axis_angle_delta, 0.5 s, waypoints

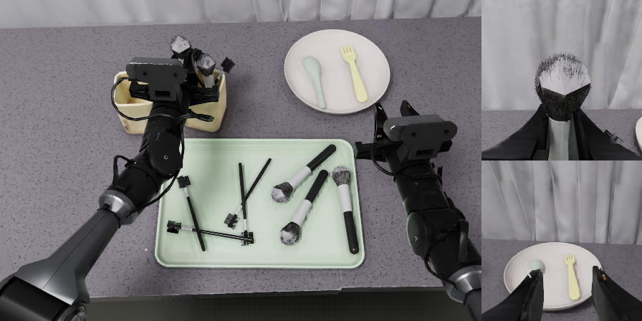R 454 -234 194, 98 11 -16, 11 -99 -2, 36. L 558 108 197, 99 -11 -10, -10 -99 5, 18. Camera 8 -2 857, 47 1 -88, 1 -100 -1

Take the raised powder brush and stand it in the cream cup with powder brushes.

right gripper: 3.6
left position: 0.2 0.3 -6.0; rotation: 0.05 -0.16 0.99 1.6; gripper: 0.0
